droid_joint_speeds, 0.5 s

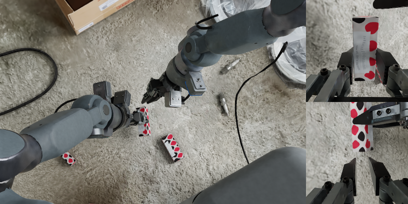R joints 2 66 -105 69 -18 20 4, 367 -17 65, -3 61 -79, 31 76 58, 19. L joints -5 -69 105 -74 -129 22 -3, 319 21 52, -16 -39 -91, -34 -84 42, 28. Camera 140 84 1476, 15 -8 -99, -48 -88 0

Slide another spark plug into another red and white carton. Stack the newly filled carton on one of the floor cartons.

[0.15, -0.27, 0.02, 0.35, 0.14, -0.25, -0.31, 0.76, 0.03, 0.01, -0.04, -0.34, -0.25, -0.38, -0.61, 0.77]
